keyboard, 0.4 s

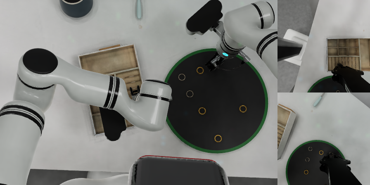R 213 1053 295, 0 100 0, 77 0 63, 20. L -3 1027 176, -3 99 14, -22 -14 97, 1. Camera 1067, 0 98 20, 100 0 0

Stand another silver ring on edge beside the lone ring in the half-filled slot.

R> x7 L> f4 x1
